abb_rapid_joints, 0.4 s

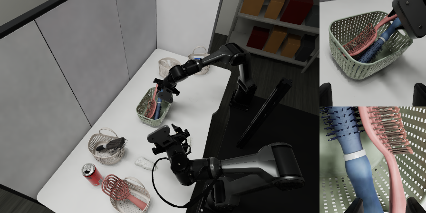R joints 45 118 -97 -28 56 -44, 409 -66 140, 47 -8 -88, 88 14 46, 30. L joints 21 66 -35 -74 63 87, 269 201 250, 55 -71 -43, -64 -70 33, 60. Camera 137 558 897, 25 -56 -79, -91 -41 0
T_ROB_R: MoveAbsJ [44.6,117.7,-97.1,-28.4,56.4,-44.1], vmax, fine, tool0;
T_ROB_R: g_MoveTo 29.8;
T_ROB_L: MoveAbsJ [20.7,65.8,-34.6,-74.3,63.2,87.4], vmax, fine, tool0;
T_ROB_L: g_MoveTo 60.2;

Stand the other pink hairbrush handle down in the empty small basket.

T_ROB_R: MoveAbsJ [44.2,117.3,-97.1,-30.3,54.6,-45.5], vmax, fine, tool0;
T_ROB_L: MoveAbsJ [19.6,69.1,-33.6,-79.4,62.8,103.4], vmax, fine, tool0;
T_ROB_L: g_MoveTo 61.5;
